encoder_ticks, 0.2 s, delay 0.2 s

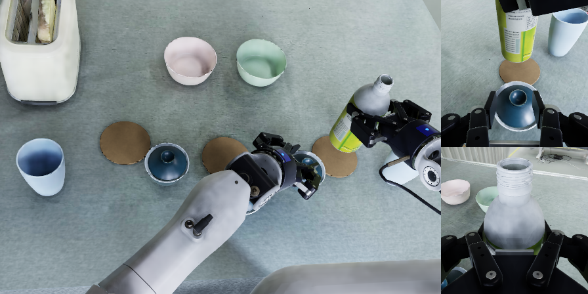R joints -14 -33 28 -95 51 6 21, 493 -233 162, 88 30 -38, 32 -95 0, 67. L joints -24 0 -47 -81 -71 -9 -38, 406 -110 110, 46 -68 -57, -83 -56 0, 45. Camera -2 208 861, 49 -19 -85, -11 -98 15
1883,1668,2364,964,2628,2117,2283,67,1773,2045,1516,1124,1245,1950,1620,45

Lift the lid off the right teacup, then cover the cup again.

1884,1669,2364,966,2630,2119,2280,26,1755,2034,1485,1159,1256,1976,1646,44
